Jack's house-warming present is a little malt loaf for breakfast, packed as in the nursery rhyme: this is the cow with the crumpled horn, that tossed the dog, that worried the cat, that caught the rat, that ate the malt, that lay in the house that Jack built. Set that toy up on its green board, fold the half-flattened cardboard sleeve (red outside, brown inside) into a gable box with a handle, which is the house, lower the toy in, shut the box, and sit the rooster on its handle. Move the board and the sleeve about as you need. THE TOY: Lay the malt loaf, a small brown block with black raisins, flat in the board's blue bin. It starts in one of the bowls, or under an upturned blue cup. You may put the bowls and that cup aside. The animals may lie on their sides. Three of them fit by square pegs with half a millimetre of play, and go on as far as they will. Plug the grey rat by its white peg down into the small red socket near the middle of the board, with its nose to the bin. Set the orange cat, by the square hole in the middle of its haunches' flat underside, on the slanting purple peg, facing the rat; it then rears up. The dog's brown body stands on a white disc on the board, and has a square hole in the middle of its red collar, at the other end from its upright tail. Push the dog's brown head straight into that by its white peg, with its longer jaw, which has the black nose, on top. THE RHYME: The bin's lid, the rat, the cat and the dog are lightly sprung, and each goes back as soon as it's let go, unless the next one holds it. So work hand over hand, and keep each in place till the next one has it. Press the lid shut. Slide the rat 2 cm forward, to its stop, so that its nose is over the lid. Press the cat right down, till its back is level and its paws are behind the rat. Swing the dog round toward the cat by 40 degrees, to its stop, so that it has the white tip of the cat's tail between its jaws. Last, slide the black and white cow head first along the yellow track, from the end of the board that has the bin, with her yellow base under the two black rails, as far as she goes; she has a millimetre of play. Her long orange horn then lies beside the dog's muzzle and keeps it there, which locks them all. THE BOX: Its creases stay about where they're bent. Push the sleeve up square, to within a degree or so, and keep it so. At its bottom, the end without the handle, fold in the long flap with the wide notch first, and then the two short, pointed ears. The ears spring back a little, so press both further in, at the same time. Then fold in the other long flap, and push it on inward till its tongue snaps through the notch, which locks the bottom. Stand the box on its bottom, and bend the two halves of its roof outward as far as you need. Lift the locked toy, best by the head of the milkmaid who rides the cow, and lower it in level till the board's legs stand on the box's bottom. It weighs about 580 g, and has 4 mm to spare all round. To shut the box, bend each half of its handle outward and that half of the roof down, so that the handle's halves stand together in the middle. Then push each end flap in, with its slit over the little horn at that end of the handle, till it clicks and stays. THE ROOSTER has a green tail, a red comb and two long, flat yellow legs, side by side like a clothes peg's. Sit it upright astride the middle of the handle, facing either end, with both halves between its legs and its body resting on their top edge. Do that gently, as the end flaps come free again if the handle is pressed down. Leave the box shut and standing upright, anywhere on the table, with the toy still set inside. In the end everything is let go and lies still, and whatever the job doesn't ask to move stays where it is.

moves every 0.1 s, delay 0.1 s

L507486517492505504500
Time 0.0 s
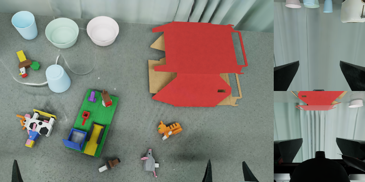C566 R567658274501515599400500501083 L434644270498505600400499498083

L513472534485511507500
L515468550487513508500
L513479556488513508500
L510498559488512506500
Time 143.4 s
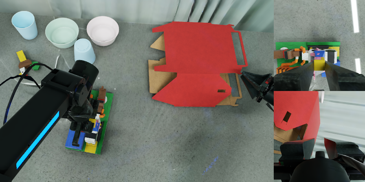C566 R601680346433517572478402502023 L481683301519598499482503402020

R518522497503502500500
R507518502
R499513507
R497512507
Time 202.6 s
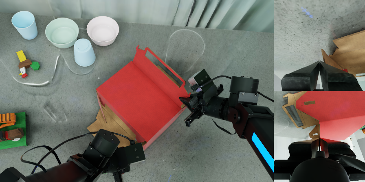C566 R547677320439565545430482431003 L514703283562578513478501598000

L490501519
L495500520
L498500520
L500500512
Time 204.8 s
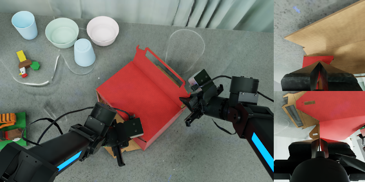C566 R547677320439565545430482431003 L513704300561578512479502598000

hold
hold
hold
hold
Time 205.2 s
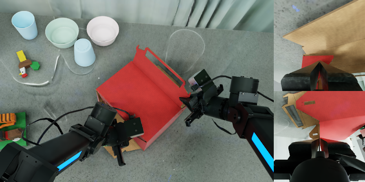C566 R547677320439565545430482431003 L514704300562578512479502598000

L487500488
L473500476500499499500
L468498488503487493500
L472495507507476486500
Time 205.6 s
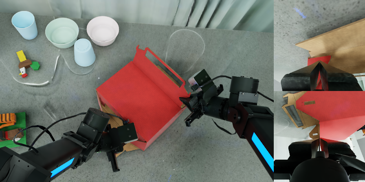C566 R547677320439565544430482431003 L508704296563577515476501597000

L477492523510468481500
L479490528511466480500
L490497529509473485500
L499505527505480489500
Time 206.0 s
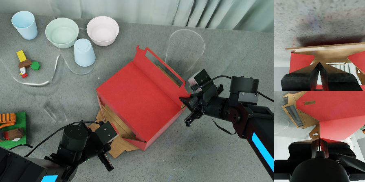C566 R547677320439565544430482431003 L498702303566557550440498580000

L508512523502489495500
L513517518500495498500
L510519511
L504520505498499501500
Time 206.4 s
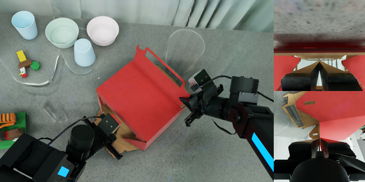C566 R547677320439565544430482431003 L503706311564550557434499575000

L499519501497499502500
L497518499498499502500
L496513497
L496509497
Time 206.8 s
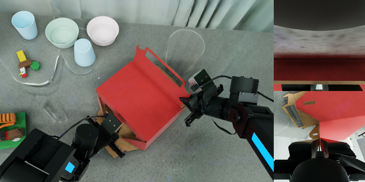C566 R547677320439565544430482431003 L504710312564551557434500575000

R501501499 L496506497498499502500
R503501497 L496506496498499502500
R505501494 L496507496498499502500
R508501492 L496507496498499502500
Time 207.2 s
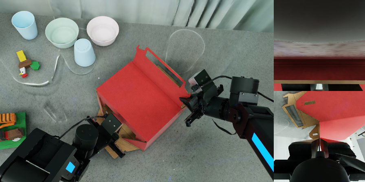C566 R547677320439565545430482431003 L504710312564550558434499575000

R506501494 L496506497497499502500
R504501497 L497506497497499502500
R502501499 L497506497497499502500
R502501499 L497506497
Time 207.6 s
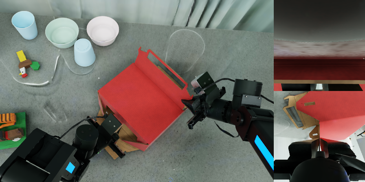C566 R548677318438565545430481431003 L504710312564551558434499575000

R502501499 L497505498
R502501499 L497505498
R502501499 L497504498
L498503499
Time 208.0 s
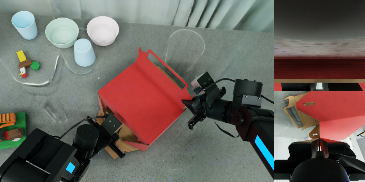C566 R548677318438565544430481431003 L504710312564551557433499575000

L498503499
L498503499
L498502500
R500500501 L500501500
R499500502 L501500500500500500500
R499500502 L496492496
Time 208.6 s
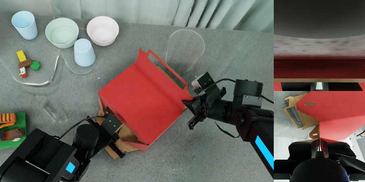C566 R549677318438565544430481431003 L504710312564551557433500575000

R499500502 L492484491501500499500
R499500502 L488482487502501497500
R499500502 L488482488504501496500
L491480491506502495500
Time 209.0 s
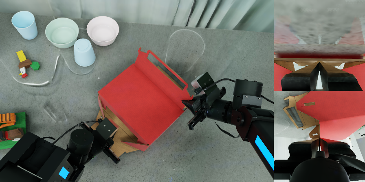C566 R548677318438565544431481430003 L497711305561556556431502573000

L498478497508503495500
L501477500509503494514
L503477501509503495509
L503478502508503495505
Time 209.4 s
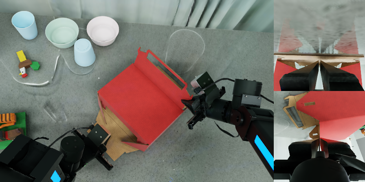C566 R548677318438565544431482430003 L494710302561556557431502572006

L504478503508503495500
L503479503508504495500
L504480504509504495500
L506480505509503495519
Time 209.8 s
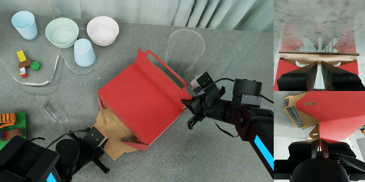C566 R548677318438565544431482430003 L491708300561555557431502572007

L508481506508503496519
L508483506507503496530
L507483505507503496520
L507483505507503496530
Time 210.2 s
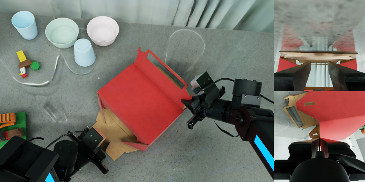C566 R548677318438565544431482430003 L491708299561554558431502572038

L507482506507503496521
L507482507508503496531
L507482506508503496521
L508482506507504496511
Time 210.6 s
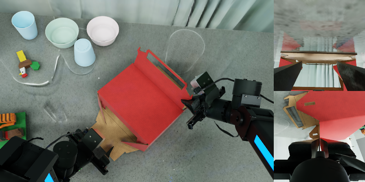C566 R548677318438565544431482430003 L491708299561554558431502572076

L508483507507503496500
L508483507507503496500
L508483507507503496500
L507487505506503497500
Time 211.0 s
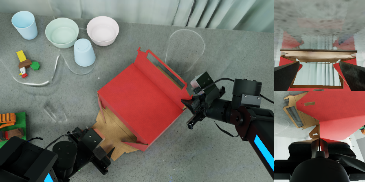C566 R548677318438565544431482430003 L491706299563552558431501573081

L504492503504502498500
L502496501
L501498501
hold
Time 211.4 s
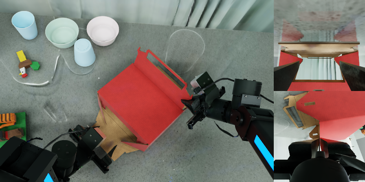C566 R548677318438565544431482430003 L492704300565548559433500574081

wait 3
L508502506
L516503512
L519505516
L518507516497498501500
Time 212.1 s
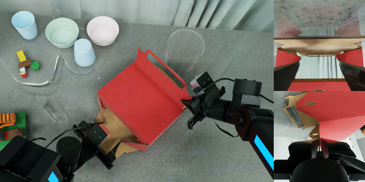C566 R548677318438565544431482430003 L498703305566546559434498575081

L518506518497498501500
L517508518497497501500
L515509517497497501500
L512509517497497502500
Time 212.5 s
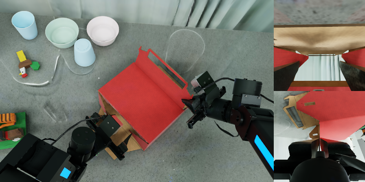C566 R549677319439565545429482431003 L507702312568545558435499576081

L494509501497496502500
L477508486497496502500
L468507478497496502500
L467502478498497501500
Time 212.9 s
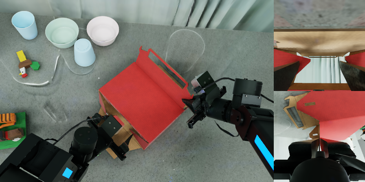C566 R549677319440566545429482431003 L502704308566548558434500575081

L474500480
L479496482501500499491
L480495482502500499491
L483496486502500499474
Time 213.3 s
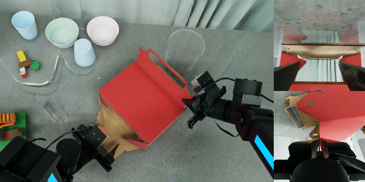C566 R549677319439566545430483431003 L492704299564549559432501574074

L489496490502500500479
L492496492501500500468
L491497492501500500478
L490498493501500500468
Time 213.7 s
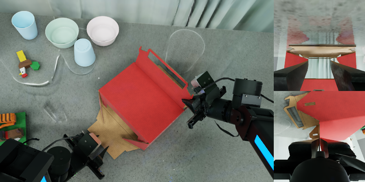C566 R549677319439565545430482431003 L488703295564549559432500574034

L491498493501500500479
L490499491501500499475
L489501490501500499485
L491502492
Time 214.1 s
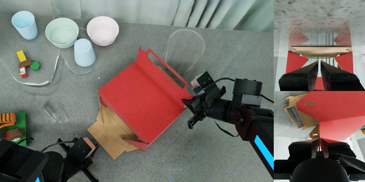C566 R548677319439565545430482431003 L485703293564548560432500573002

L495505495
L498508498
L499509499
L499508499
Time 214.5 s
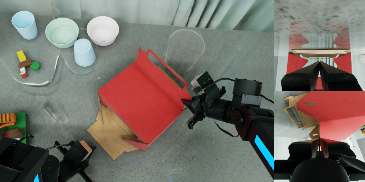C566 R548677319439565544430482431003 L483705291565547560432499574000

L499508499
L499509499
L499507499
L499504499
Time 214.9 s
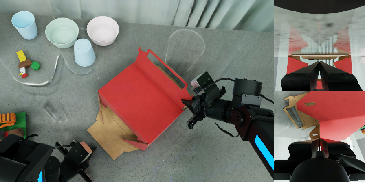C566 R548677319439565544430482431003 L483708291565547560432499574000

L499502499
hold
L499502498
L500501499
